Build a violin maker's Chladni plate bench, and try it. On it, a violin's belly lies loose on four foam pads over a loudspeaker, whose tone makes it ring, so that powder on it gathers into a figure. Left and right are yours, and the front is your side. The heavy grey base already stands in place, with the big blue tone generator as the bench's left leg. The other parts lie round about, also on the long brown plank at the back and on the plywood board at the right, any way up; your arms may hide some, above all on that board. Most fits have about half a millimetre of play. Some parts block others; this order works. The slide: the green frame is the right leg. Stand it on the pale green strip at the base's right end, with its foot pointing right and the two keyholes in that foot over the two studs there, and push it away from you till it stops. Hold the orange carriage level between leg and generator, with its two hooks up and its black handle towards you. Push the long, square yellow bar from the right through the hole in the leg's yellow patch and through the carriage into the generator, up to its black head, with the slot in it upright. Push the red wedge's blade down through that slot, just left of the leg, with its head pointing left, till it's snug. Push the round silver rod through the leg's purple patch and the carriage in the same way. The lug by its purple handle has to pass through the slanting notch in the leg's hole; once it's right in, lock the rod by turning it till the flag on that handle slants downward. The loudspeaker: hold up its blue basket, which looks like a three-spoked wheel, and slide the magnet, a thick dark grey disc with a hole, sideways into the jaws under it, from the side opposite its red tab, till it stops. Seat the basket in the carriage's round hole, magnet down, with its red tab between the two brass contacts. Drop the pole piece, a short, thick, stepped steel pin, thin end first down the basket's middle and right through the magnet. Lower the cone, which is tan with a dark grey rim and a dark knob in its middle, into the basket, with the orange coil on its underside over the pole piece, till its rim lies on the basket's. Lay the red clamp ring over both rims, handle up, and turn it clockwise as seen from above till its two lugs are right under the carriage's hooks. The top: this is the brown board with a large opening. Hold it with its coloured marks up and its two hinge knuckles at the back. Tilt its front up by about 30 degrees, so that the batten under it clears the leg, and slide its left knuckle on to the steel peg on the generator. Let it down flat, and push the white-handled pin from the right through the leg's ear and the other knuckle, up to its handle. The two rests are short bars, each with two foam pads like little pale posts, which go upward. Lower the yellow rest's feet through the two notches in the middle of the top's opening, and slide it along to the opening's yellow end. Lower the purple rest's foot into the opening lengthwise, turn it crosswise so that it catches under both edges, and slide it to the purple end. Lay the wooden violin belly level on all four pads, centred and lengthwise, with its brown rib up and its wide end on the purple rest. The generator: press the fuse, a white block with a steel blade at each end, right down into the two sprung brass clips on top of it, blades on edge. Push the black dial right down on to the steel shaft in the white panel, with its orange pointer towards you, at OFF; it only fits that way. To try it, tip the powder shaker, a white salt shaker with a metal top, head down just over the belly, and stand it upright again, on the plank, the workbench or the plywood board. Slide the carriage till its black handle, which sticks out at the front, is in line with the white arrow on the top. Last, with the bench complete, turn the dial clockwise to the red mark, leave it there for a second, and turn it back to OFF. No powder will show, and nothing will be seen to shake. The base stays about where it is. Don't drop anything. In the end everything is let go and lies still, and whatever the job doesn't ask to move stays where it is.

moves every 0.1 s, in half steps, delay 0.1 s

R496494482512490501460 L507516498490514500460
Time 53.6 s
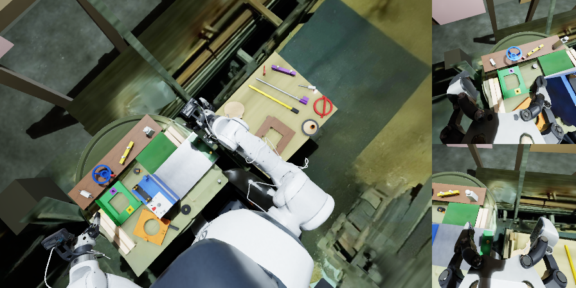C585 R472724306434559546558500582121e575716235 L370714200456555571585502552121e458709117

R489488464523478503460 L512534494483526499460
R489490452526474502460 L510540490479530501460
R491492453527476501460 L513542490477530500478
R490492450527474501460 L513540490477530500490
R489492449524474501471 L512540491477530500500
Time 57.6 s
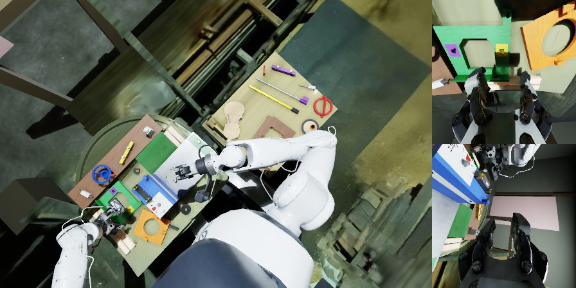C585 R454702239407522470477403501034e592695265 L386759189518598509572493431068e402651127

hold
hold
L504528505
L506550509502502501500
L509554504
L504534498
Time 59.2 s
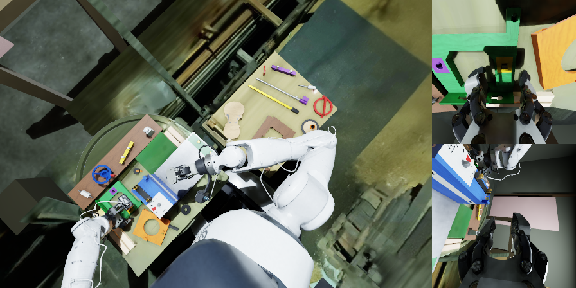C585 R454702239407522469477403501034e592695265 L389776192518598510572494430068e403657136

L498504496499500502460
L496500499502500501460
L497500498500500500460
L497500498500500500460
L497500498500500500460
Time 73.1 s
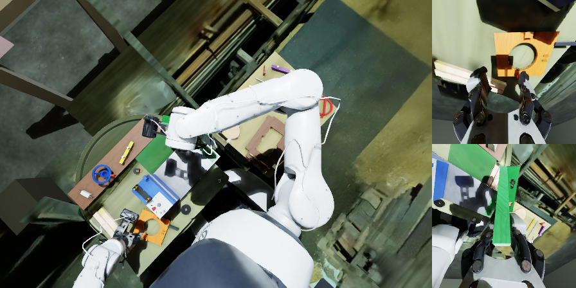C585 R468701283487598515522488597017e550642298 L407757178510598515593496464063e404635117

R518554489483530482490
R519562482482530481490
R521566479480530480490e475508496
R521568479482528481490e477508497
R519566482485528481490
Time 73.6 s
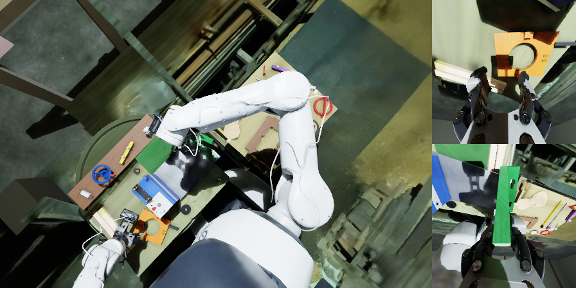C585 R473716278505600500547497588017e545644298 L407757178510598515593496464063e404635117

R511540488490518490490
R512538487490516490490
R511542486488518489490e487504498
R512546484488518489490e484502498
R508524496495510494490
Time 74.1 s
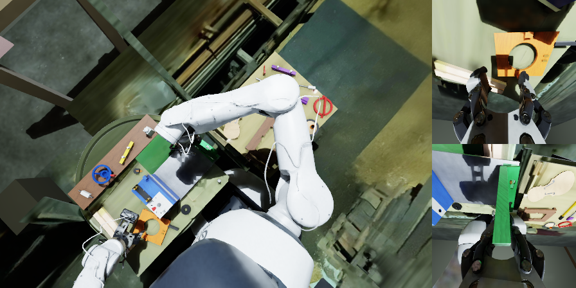C585 R477728273515598488561500579017e541647297 L407757178510598515593496464063e404635117

R506518499498506496490
R504524495495506496490
R505524494495506496490e490492497
R505520496497506498490e490482497
R502514504500504497490
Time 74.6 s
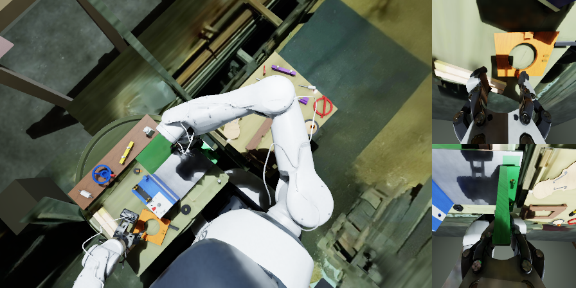C585 R478733271517597484565501576017e539647297 L407757178510598515593496464063e404635117

R502512504
R503512500497504498490
R502514497497504498490e490490497
R501512498497504498490e488484496
R501504506
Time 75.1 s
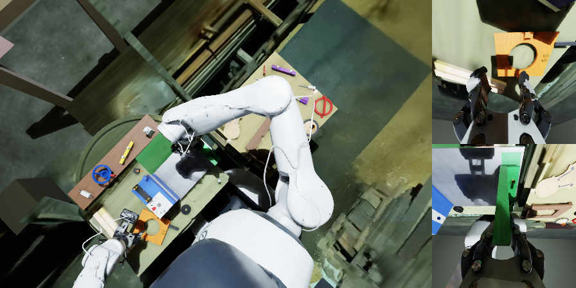C585 R479736270519596481567501574017e537646296 L407757178510598515593496464063e404635117

R500500507
R499500504
R498500503
R498498503
R498498503
R498500503
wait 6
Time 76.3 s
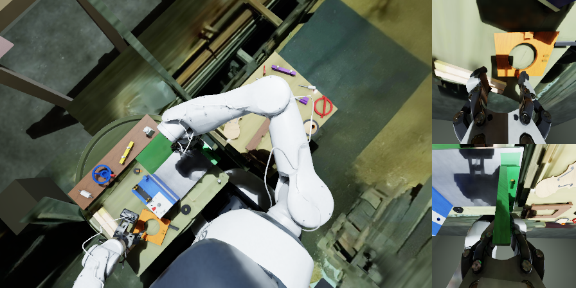C585 R478736271519596481567501574017e537645296 L407757178510598515593496464063e404635117

hold
R500504503
R499510504
R499516502
R501516498
R501512498e488488496
R501512498e488486496
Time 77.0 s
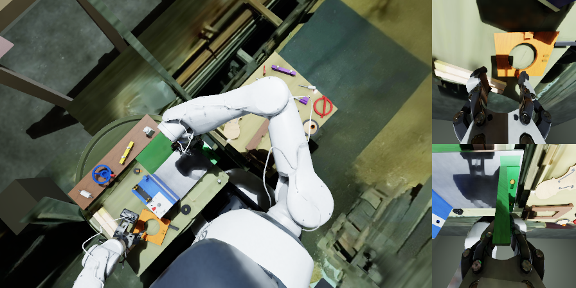C585 R478739271519596481568502574018e536646296 L407757178510598515593496464063e404635117

R502512501
R502510501
R500506500
R500504500
hold
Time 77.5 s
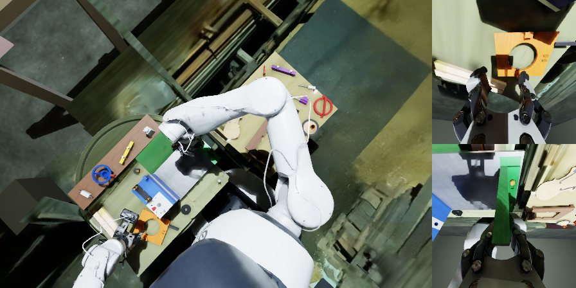C585 R478741271519596481568501574017e534645295 L407757178510598515593496464063e404635117

hold
R498500503
R494500505
R491500508
R491500508
R490500510
R489500512e488484496
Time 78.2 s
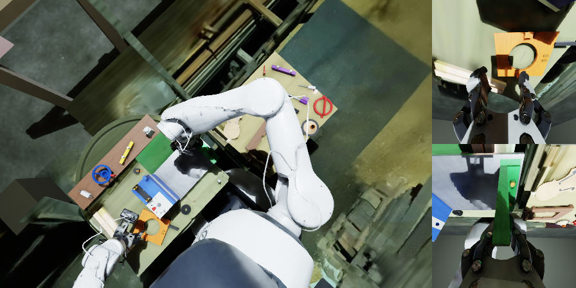C585 R477740272520596480567501574018e533645295 L407757178510598515593496464063e404635117

R485500513e486480495
R483500519505498504490
R484500518506498505490
R484500518505500506490
R484500518505500506490
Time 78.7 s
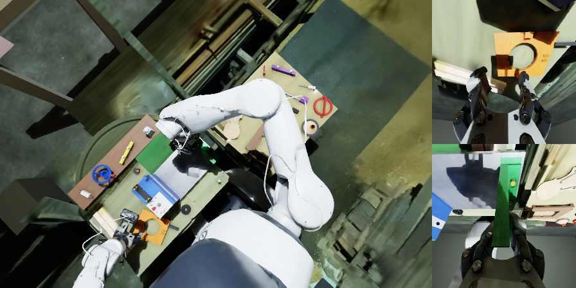C585 R477740272521595479567501574017e531643294 L407757178510598515593496464063e404635117

R485500516505500506490
R485500516506500505490
R485500516506500505490
R488500513506500505490
R494500508
R495500506
R495500506
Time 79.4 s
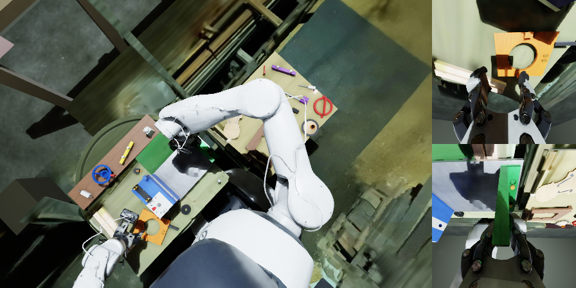C585 R475741273519596481568501574017e531643294 L407757178510598515593496464063e404635117

R495500506
R497500508
R497500508
R495500506
R496500505
R498500506
R497500508
R497500508
R496500505
R498500503
R500498500500500500490
R500498500500500500516
R500500500500500500516
R499500502500500500513
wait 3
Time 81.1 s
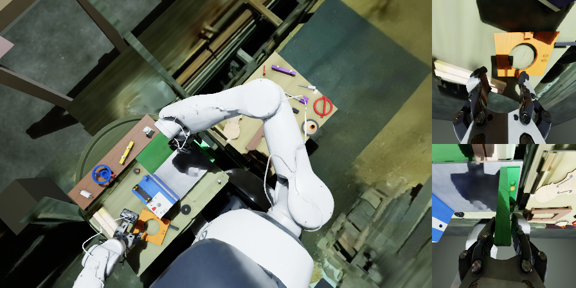C585 R475741273519596481568501574032e531642294 L407757178510598515593496464063e404635117

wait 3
R495470504
R490440510
R504432518502510501510
R526442522502522501510
R549466522499532502507
R557484521499536502500e582484515
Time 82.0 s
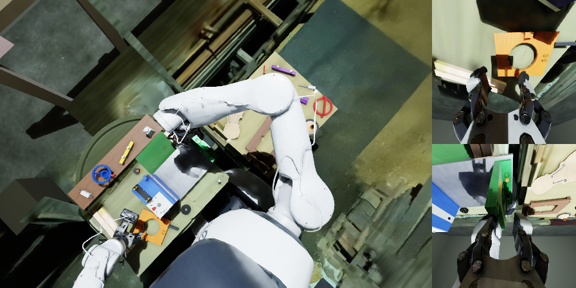C585 R479728277517596479577501564042e540636296 L407757178510598515593496464063e404635117

R564496518499538502500e586490510
R567502524502538501500
R569506522500538500500
R568508519498538499500
R569510522500538500500
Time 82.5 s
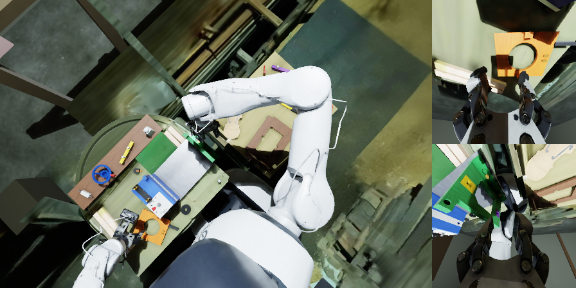C585 R495729282507596473594502533042e560633297 L407757178510598515593496464063e404635117

R569510522500538500500
R567512521500538500500e568484484
R565512520500538500500e567490481
R561512519500534500500
R551512516500530500500
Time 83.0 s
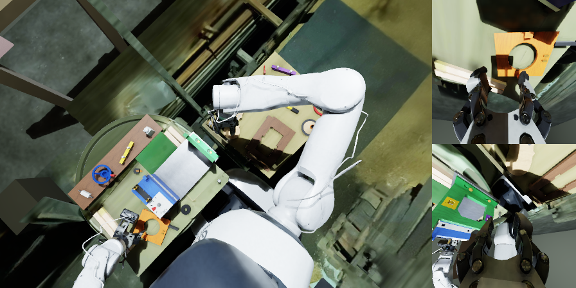C585 R510732287499596473600502503042e575629294 L407757178510598515593496464063e404635117

R538510509498524499500e542500484
R522504504500512500500e514486491
R519502505500510500500
R521504506500512500500
R519506505499512502500
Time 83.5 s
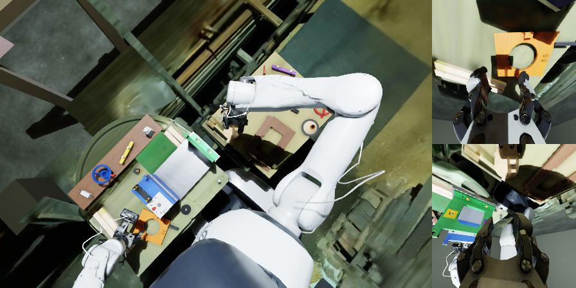C585 R519734290494596473599502485042e584629290 L407757178510598515593496464063e404635117

R516504502499510502500e500476493
R513504502500508500500e486460495
R520502507502506497500
R516504502501508498500
R513504500500508500500e491474496
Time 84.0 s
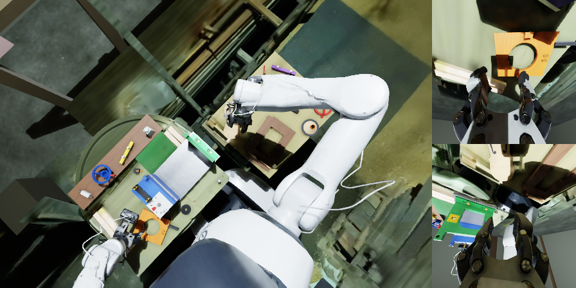C585 R522735291492596474597502477042e586626289 L407757178510598515593496464063e404635117

R508502499e476460499
R510500503
R504500498
hold
hold
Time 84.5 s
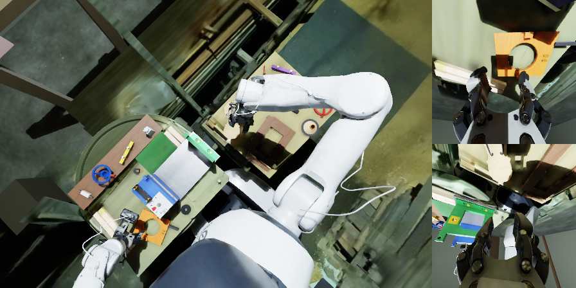C585 R523735291491596474597502476042e585622287 L407757178510598515593496464063e404635117

R527508508498518499500
R553516516498534499500
R565520520499538502500e523474477
R563518520499538502500e505460481
R574518521500538497500
R571522522500538497500
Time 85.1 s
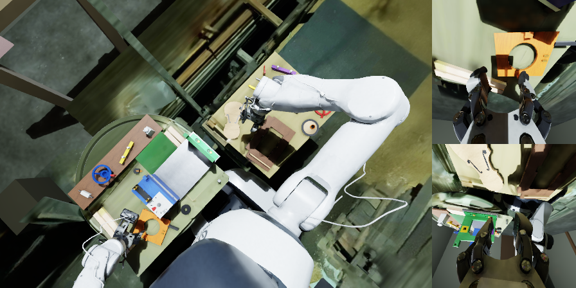C585 R537740295482595476584502446042e589618283 L407757178510598515593496464063e404635117

R570522523500538497500
R567522524501540498500
R569520522501540498500
R571522522500538497500e497492498
R570522520498538499500e494496501
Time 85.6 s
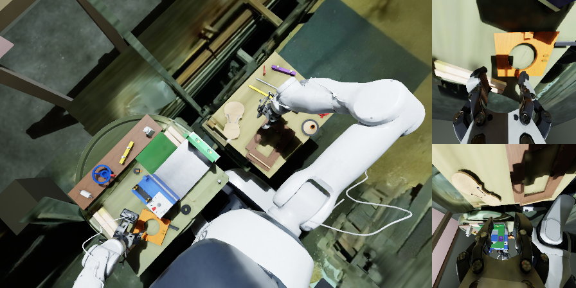C585 R553745301475595484560503420042e592617281 L407757178510598515593496464063e404635117

R574524519497538498500
R572524517497538498500
R568526519498538499500
R568524519500538500500
R568524519500538500500
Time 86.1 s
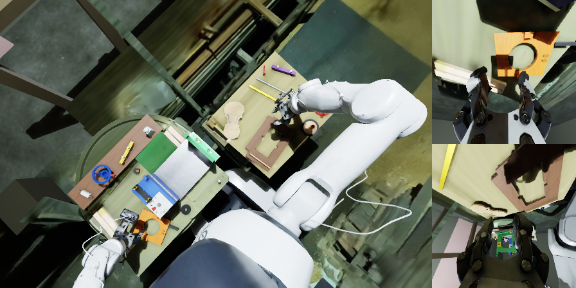C585 R570751307471595493529501404042e593618281 L407757178510598515593496464063e404635117

R568524519498538499500e501518508
R567524518498538499500e499522512
R572526515498538496500
R572528515498538499500
R568526516498538499500
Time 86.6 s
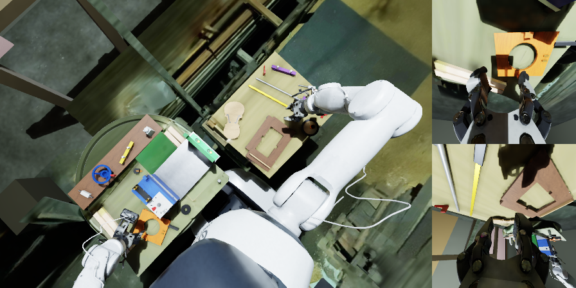C585 R587756313470595503494501400042e595623282 L407757178510598515593496464063e404635117

R571526516498538499500e500532513
R541516509498520499500e493520512
R540516503497516498500
R537516511499524502500
R544518508500524500500
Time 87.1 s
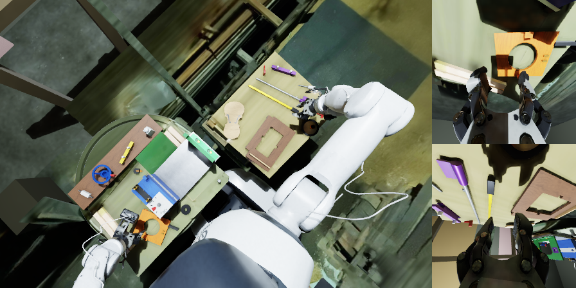C585 R599760317471595509469500405042e596629284 L407757178510598515593496464063e404635117

R526512502498512499500
R520508500498510499500
R522508504500512500500
R524510501498512499500
R519508502498510499500e496512505
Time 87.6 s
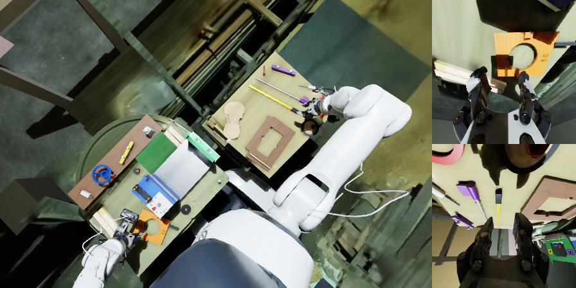C585 R604762319473595513458500409042e597632284 L407757178510598515593496464063e404635117

R517508501498508499500e495510506
R513508500500506500500
R513506500499508502500
R512506501499508502500
R513506500
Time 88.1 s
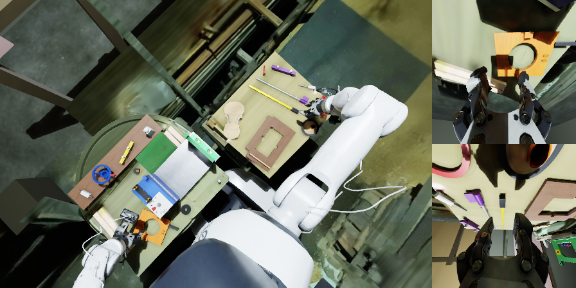C585 R608763320474595514452500412042e597634284 L407757178510598515593496464063e404635117

R507504498
R502502497
R501502496
R501502496
R501502496
R501502496
R501502496
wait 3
L500528503498498499500
L500550507
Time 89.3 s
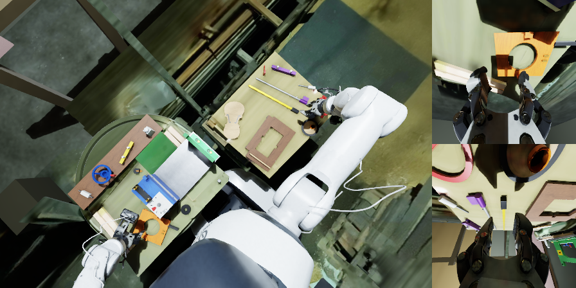C585 R609764319474595514452500412042e598635284 L407758179510598515593496464063e404636118

L500540503
L502534501496500499500
L502536504
L502534504
L503528500
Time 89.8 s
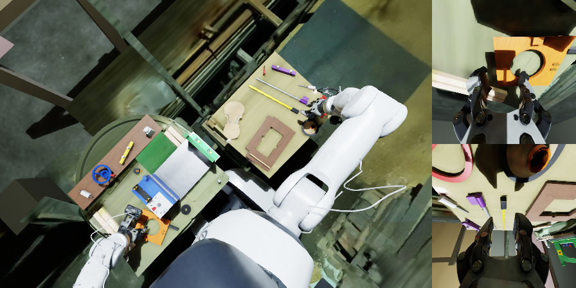C585 R609764319474595514452500412042e598635284 L407768180510599513593495464063e402641126

L502522501e499520504
L502518501e500518503
L502518501
L500512500
L500512503
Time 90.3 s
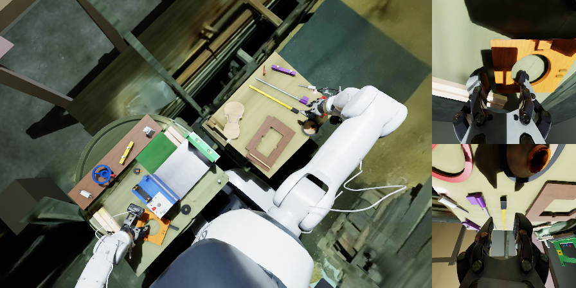C585 R609764319474595514452500412042e598635284 L408772180510599513593495464063e402644128

L500514503
L502512501
L500506500500498500460
L499502502500498500460
L499500502500500500460
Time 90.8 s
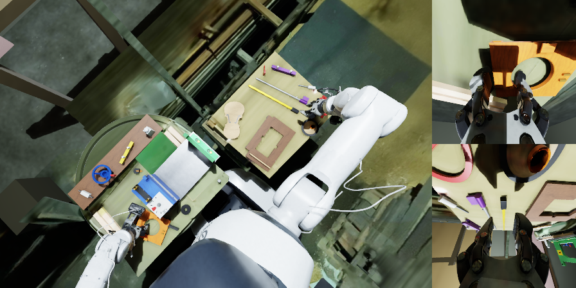C585 R609764319474595514452500412042e598635284 L408774181510599513593495465045e401645130

L498500499500500500462
L498502499500500500462
L498502499500500500462
L498500499
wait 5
L500470500
L500438500
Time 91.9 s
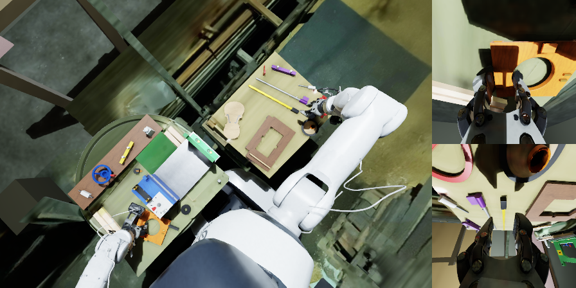C585 R609764319474595514452500412042e598635284 L408773180510599512593495465040e402644127

L510412503
L520400503
L530392503503502500490e525470418
L534388505503504500490e530482415
L536386509506504499490
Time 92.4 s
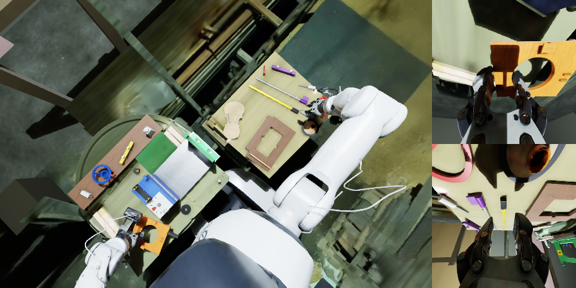C585 R609764319474595514452500412042e598635284 L413748178510599511593494464040e406636113

L536384509506504499490
L537388518504504501490
L538390529505506504490
L543394540505510504490
L543398546503510502490
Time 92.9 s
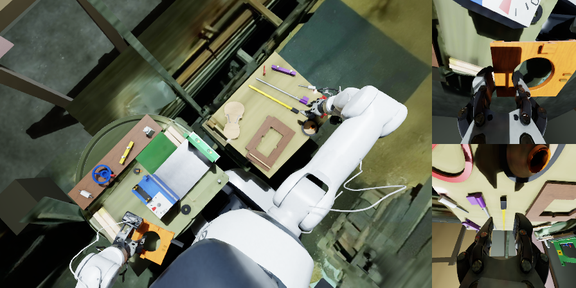C585 R609764319474595514452500412042e598635284 L422724182511599512592494461040e411632103

L544404554503512502490e485472536
L545410560505512504490e482466549
L548420569505514504490
L547426574502514504490
L538444572502512504490
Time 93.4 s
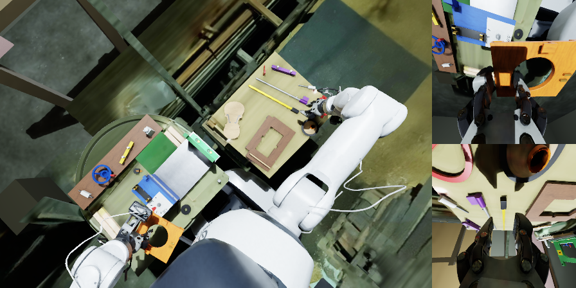C585 R609764319474595514452500412042e598635284 L436699198512598513587496451040e408622116

L530460566502510504490
L530468563503510502490
L519480542503506502490
L517490543502506501490
L522494560500508500490
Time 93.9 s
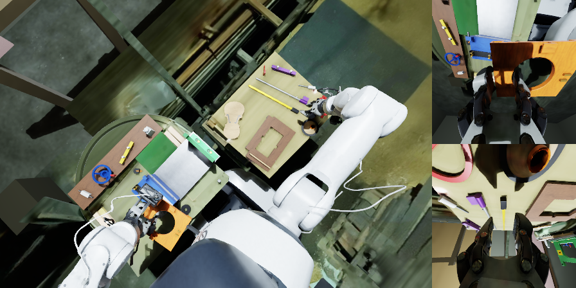C585 R609764319474595514452500412042e598635284 L442693211510599513583499445040e407613133

L528494572502510501490
L519498545502506501490
L516508542501506498490
L516520558501506498490
L519524567500508500490
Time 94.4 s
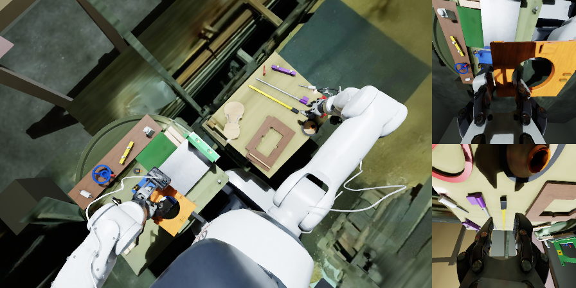C585 R609764319474595514452500412042e598635284 L447694226511598514579500439040e409612148

L513516542500506500490
L508524539500504500490
L506540548500506500490
L507550553500506500490e504542558
L503534532e499534534
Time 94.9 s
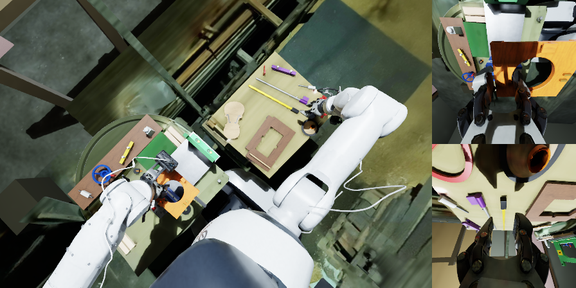C585 R609764319474595514452500412042e598635284 L449702238510599514576501435040e411615161

L502540524
L495554529500502500490
L495568529
L497544518
L497544518498502499490
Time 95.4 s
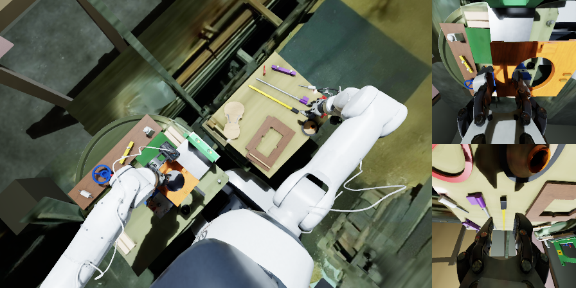C585 R609764319474595514452500412042e598635284 L448714245511599513575501434040e411624170

L492556527e502548524
L492570527498502499490e504558528
L499546517
L502546514
L498560516
